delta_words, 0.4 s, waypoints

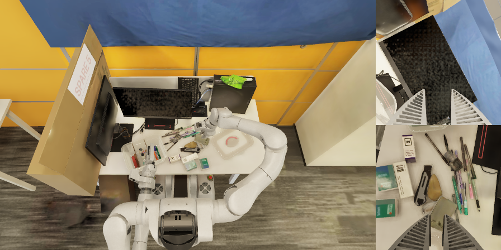R 109 1298 657, -19 97 13, -16 -16 97, 22. L -203 1176 517, 1 0 100, 46 -89 -1, 41. Camera 1473, 1 87 49, 100 -1 0

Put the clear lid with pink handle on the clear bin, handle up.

R right 149 down 33 near 48 tipaway 2 ccw 13 tipright 7 open 2 L open 1
